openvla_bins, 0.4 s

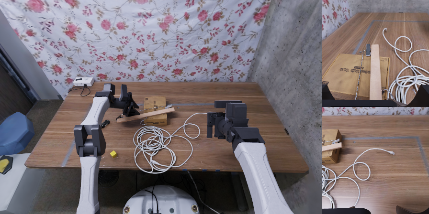R 245 109 726, 2 -9 100, 100 -1 -2, 73. L -136 22 979, 90 11 42, 21 74 -64, 47. Camera 837, -2 -70 -71

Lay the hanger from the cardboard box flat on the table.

128 128 128 128 128 128 252 130 133 135 127 128 128 167
